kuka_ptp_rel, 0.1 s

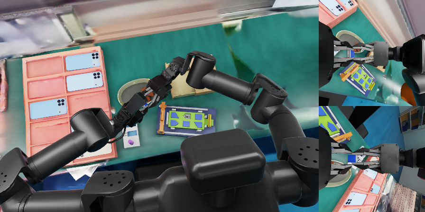R joints -51 -16 69 -81 -8 7 70, 354 132 172, -40 64 -66, 79 61 11, 36. L joints -37 80 -63 -141 64 38 14, 333 154 190, 47 -47 -74, -78 -61 -11, 24. Camera 65 122 1175, 25 -4 -97, -14 -99 0

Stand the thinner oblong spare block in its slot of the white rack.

R: PTP_REL {A1 -0.65, A2 -1.05, A3 -0.73, A4 -0.74, A5 -0.64, A6 0.26, A7 0.95}
R: GRIP(36.6)
L: PTP_REL {A1 -0.13, A2 2.13, A3 0.37, A4 -1.28, A5 1.03, A6 -0.56, A7 -0.20}
L: GRIP(11.8)
